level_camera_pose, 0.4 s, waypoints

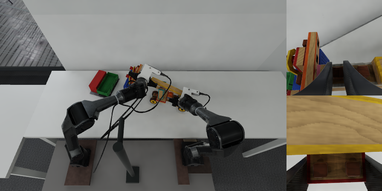R 239 808 459, 15 88 46, 95 -1 -30, 63. L 7 665 562, 12 55 83, 91 28 -31, 13. Camera 889, 0 84 54, 100 0 0
R560702365515588546595499470063 L502666391512555583591528469013

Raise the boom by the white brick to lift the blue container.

R560702365515588546595499470021 L501667391511555583591528469028
